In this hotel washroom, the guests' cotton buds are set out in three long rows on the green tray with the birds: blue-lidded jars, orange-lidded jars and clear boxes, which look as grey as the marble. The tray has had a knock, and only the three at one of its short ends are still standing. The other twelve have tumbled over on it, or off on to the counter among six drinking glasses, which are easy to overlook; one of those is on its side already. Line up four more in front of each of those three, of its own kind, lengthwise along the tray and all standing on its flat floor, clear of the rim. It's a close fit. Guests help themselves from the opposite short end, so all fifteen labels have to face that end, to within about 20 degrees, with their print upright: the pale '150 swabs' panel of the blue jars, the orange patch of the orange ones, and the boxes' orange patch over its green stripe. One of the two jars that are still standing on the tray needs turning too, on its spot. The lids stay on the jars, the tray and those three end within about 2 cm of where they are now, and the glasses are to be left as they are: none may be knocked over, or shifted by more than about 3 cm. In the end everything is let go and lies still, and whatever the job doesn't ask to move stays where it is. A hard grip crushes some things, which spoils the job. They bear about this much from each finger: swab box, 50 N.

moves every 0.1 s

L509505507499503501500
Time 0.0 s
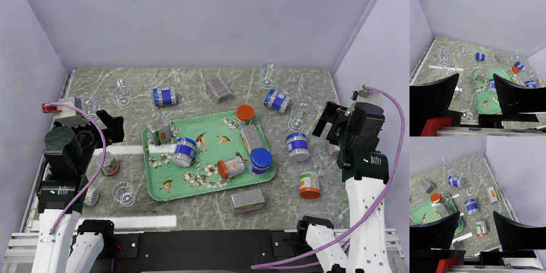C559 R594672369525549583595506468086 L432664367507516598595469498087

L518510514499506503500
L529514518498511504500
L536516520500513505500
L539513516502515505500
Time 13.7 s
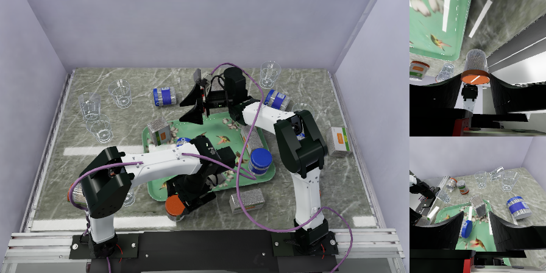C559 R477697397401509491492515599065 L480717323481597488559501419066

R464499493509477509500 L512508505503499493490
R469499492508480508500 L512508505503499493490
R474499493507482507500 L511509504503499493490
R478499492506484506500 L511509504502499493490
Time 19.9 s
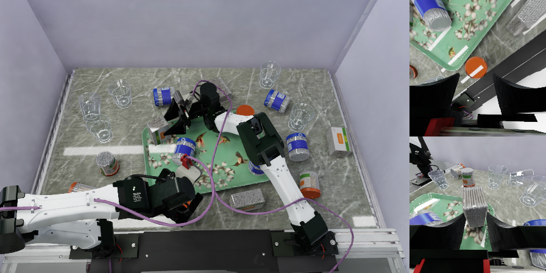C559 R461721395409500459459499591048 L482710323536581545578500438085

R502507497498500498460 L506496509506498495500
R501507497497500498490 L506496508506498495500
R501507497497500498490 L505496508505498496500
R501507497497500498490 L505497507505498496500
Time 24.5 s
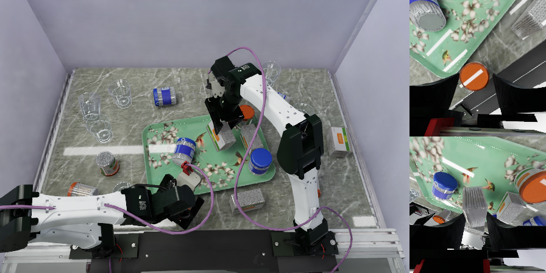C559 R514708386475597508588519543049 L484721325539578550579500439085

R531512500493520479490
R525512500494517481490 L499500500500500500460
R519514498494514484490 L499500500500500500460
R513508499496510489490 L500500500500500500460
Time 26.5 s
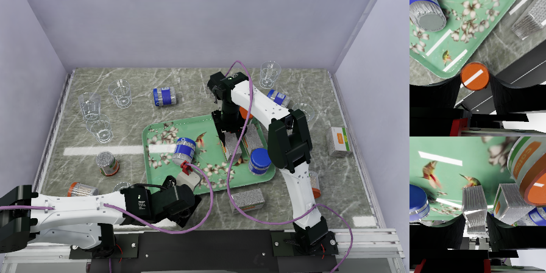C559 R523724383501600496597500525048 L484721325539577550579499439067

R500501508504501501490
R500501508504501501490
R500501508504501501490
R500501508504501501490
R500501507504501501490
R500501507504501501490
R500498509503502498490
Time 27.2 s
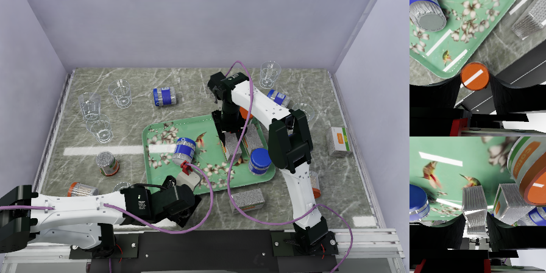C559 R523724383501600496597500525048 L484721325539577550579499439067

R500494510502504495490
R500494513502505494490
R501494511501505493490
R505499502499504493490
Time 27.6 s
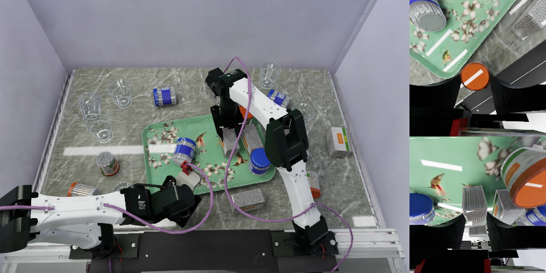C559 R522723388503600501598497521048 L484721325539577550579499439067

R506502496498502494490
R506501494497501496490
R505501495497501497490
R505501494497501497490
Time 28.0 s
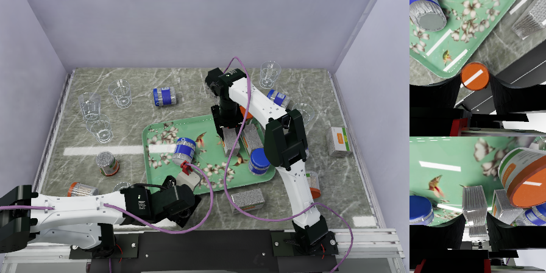C559 R522723389505600501598495520048 L484721325539578550579500439067

R504501494497501497490
R504501494497501497490
R504501494497501497490
R504501494497501497490
R504501496498500498490
R502500498
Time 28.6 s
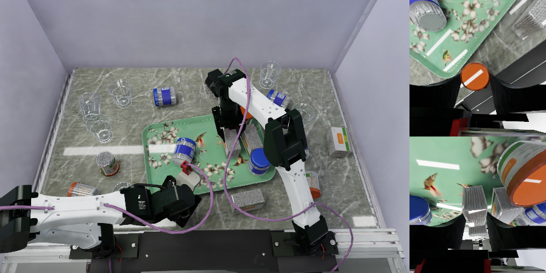C559 R523724387507600499598493519048 L484721325539578550579500439067

hold
hold
hold
hold
hold
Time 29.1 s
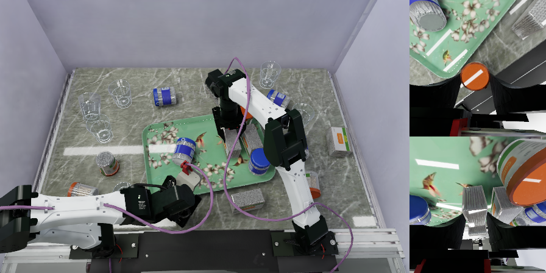C559 R524724387508600499598493519048 L484721325539578550579500439067

R499499501500500500521
R500499501500500500521
R499499501500500500520
hold
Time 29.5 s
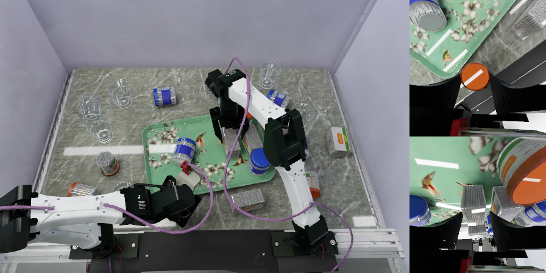C559 R524724387508600498598492519067 L484721325539578550579500439067

R499500502
hold
hold
R500489498501500501500
R499477496502500501500
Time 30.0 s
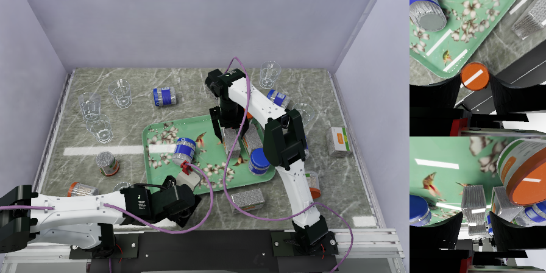C559 R524723387508600498598492519067 L484721325539578550579500439067

R499466492
R499457490503500502500
R511452478499500503519
R523448466495499504519
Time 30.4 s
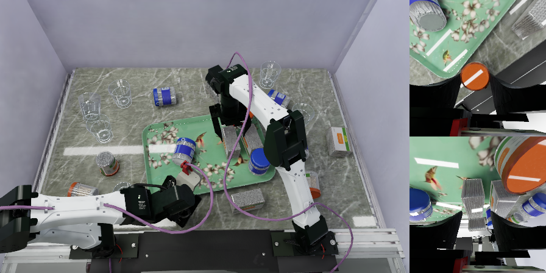C559 R524718386508600498598492519073 L484721325539578550579499439067

R531449462495499504513
R534455460494499505500
R536470465494499505500
R535482468493498505500
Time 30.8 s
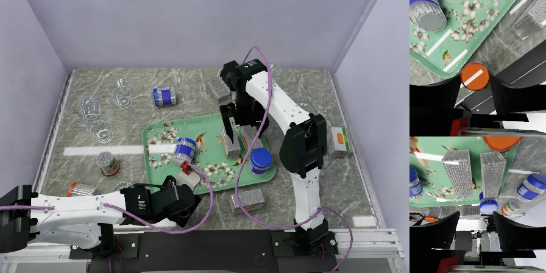C559 R533705377507600494598495519086 L484721325539578550579499439067

R523490476495498504500
R518495480496497505500
R515498482497497505500
R512499484498498506500
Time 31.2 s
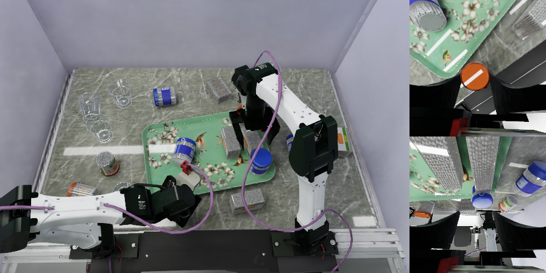C559 R542705370507599486598496520086 L484721325539578550579499439067

R511499488500498506500
R509500491501499506500
R505500492501498505500
R504501493501498505500
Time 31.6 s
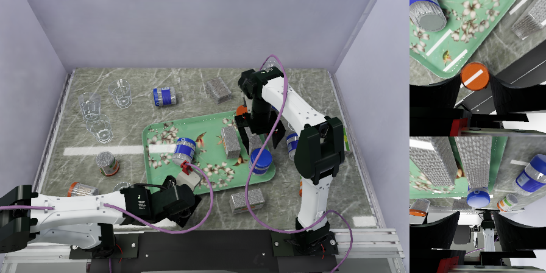C559 R545707368506598484598497520086 L484721325539578550579499439067

R503501494501498505500
R504502493501499505500
R504501494501499504500
R503501494501499504500
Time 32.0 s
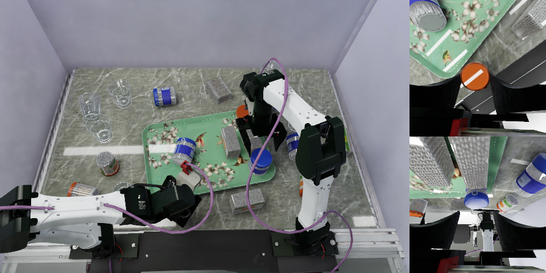C559 R547709367506598482598497521086 L484721325539577550579499439067

R502501494501499503500
R502502493
R501499494501499503500
R501497495502499503500
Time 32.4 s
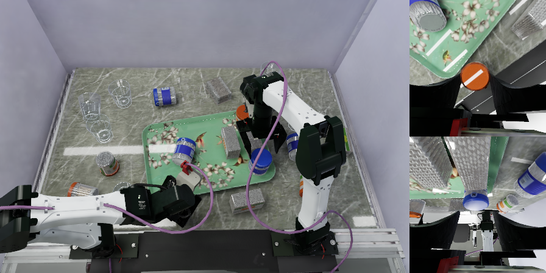C559 R547711366507598481598497521086 L484721325539577550579499439067

R500495496502499503500
R500495497502500503500
R500495496502500503500
R500495496502500503500
R500495497502500503500
R499496498501500503500
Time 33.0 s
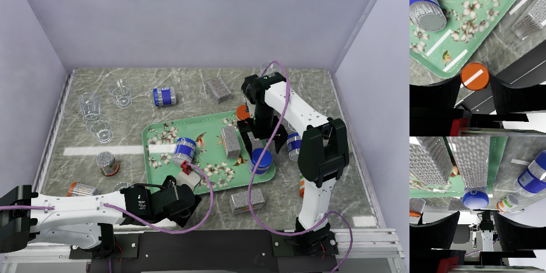C559 R548709365506598483598498521086 L484721325539577550579499439067

hold
R499502499
R500503499
R500502500
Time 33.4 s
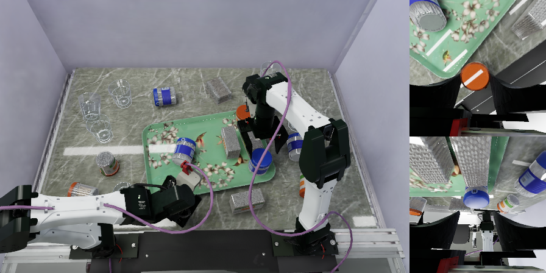C559 R548709365504598483598500521086 L484721325539577550579499439067

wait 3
R501508501
R502514501
R502515501
R501515501
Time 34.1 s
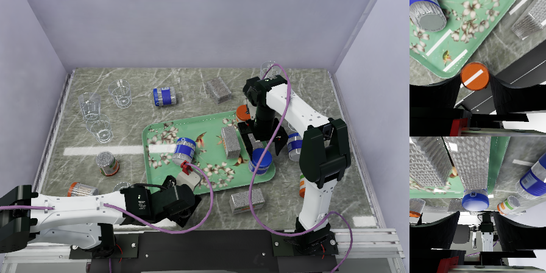C559 R548712364504598482598500521086 L484721325539577550579499439067

R500514502
R500513501
R500513500
R500512500
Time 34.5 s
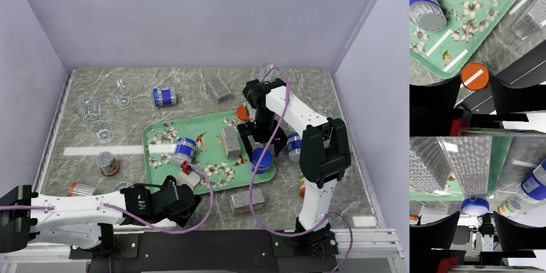C559 R548715364504598483598500521086 L484721325539577550579499439067

R500511500
R500511500
R499510500
R500508500
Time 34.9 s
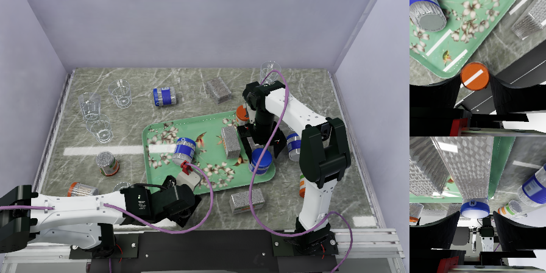C559 R548717364504598483598500521086 L484721325539577550579499439067

R500505500
R500503500
R500503500
R500503500
R500503500
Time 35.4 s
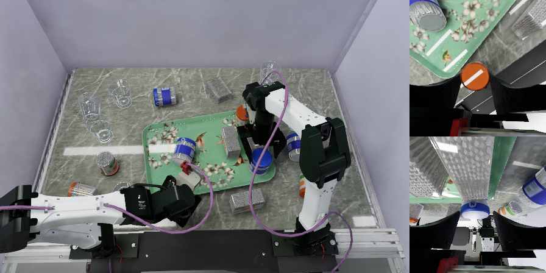C559 R548718364504599483598500521086 L484721325539577550579499439067

R500503500499500500460
R500503500499500499460
R500503500499500499460
R500503500499500499460
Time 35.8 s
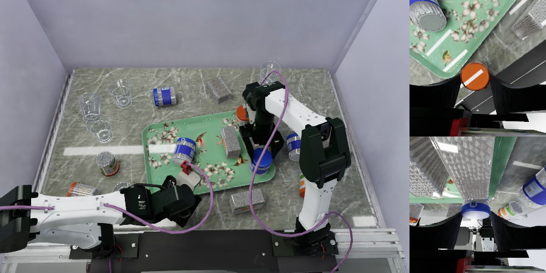C559 R548718364503599483598500521070 L484721325539577550579499439067

R500502500499500499460
R500502500499500499460
R500502500
R500502500
R500502500
R500502500
R500502500
R500502500
R500502500
R500502500
R500494501500500500490 L501485501500500499490
R500485502 L502468502501500498490
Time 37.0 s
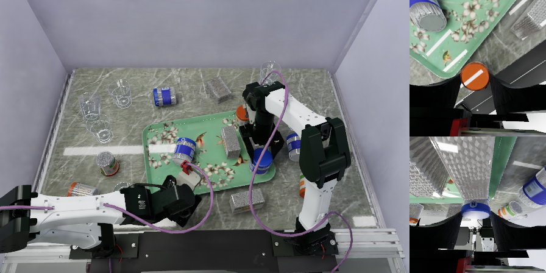C559 R548718364503598483598500521070 L484719325540577550579499439067

R500481502 L502457510500499499490
R499477503502500500490 L498456517500498501490
R500477500 L492472517499498505490
R501477497 L489483520498498508490
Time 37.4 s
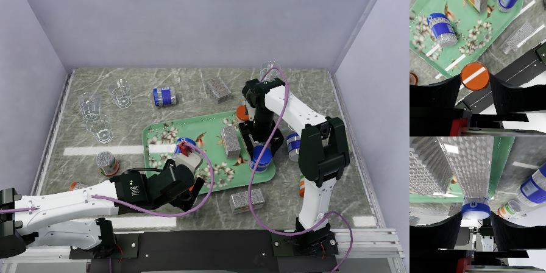C559 R548715366503599484598500521070 L487703332543573553581494442067

R502476496501499500490 L491488522498499509490
R502474497 L493485529498498508490
R503470494502496500490 L497482532499498506490
R504466490502493500490 L499481532499499505490
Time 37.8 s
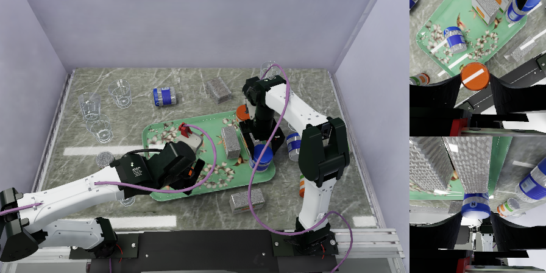C559 R548713365504598482598500522070 L487695342538574556585497447067

R505468488502492500490 L499488524499500505490
R509463483502487499490 L499491525499500505490
R511459479503481499490 L499492527499500505490
R513459477503475499490 L500490535499499505490
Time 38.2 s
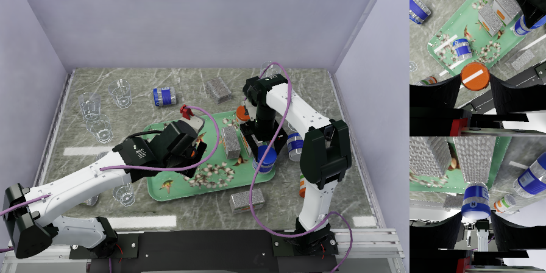C559 R550708362506598481595500533070 L487689352535573558587498450067

R515461477502471499490 L502490540499498504490
R516469480501470499490 L503493538499499504490
R516476483500471498490 L503496536499499503490
R515481487500471499490 L505499535499500503490
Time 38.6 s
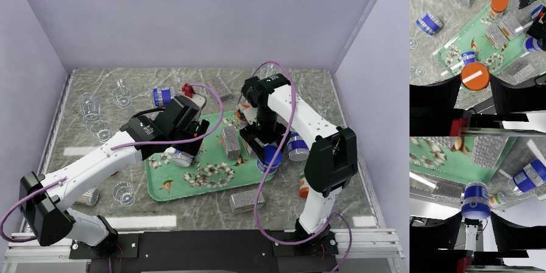C559 R552703359510598484583500556070 L489685366532573561589499454067

R514484489500471499490 L506500536500500502490
R513485493502470500490 L510502539
R511485495503469500490 L512503541500500500490
R510486498503468501490 L515504543
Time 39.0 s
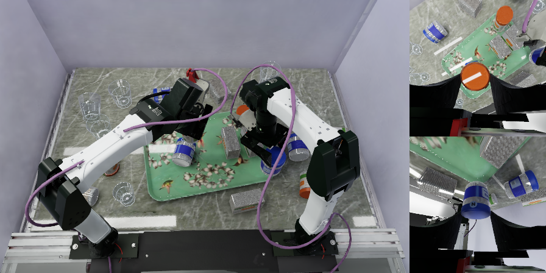C559 R555702357514598486565501576070 L491684378530573561590500456067

R509487501504468501490 L517506543501500500490
R508488502504469501490 L516508542501499500490
R508489503505470501490 L515509541
R507489504505469501490 L514513541500498500490
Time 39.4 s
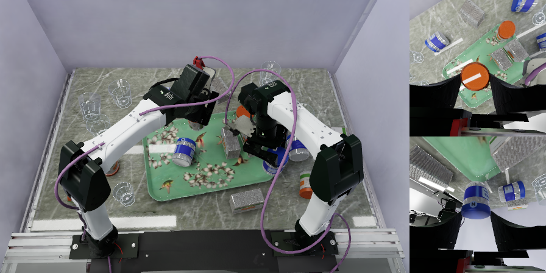C559 R556701358517598489542503591070 L495686391528573562591500459067

R507489504505468502490 L514515542
R506489505505468502490 L516518541500498500490
R506489505505468501490 L516522539499497501490
R505489506505467501490 L516525536498497501490
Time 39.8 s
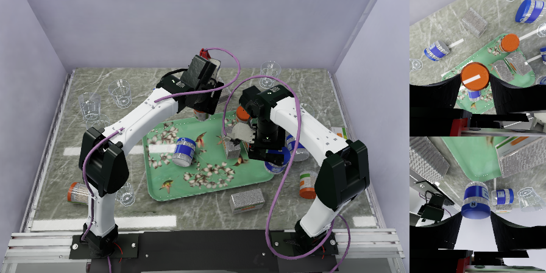C559 R558701359517598495515503599070 L500691403526573563592500461067

R504490506505467501490 L516528533497496502490
R504490506505467501490 L517531528497495502490
R503490506505467501490 L520534523496495503490
R502490505505469501490 L521534513495495503490
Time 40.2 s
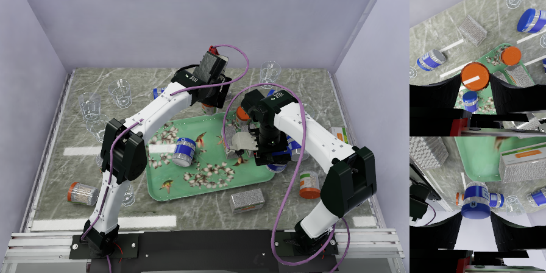C559 R559701360517599499490503599070 L506697412525573563593500463067

R501491505504471501490 L522532505495496502490
R500491504504474501490 L520530496494497502490
R499491503504476501490 L519527491494498501490
R499491502505479501490 L516525491495498501490
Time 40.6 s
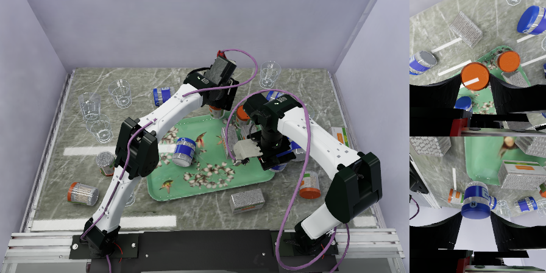C559 R559702361515599503464503593070 L513706415523576561594499465067

R498491501505480501490 L512525492495497501490
R496492500505477501490 L507520494496497502490
R494493499504474500490 L504515496497497502490
R489495498504470500490 L501511496498498502490
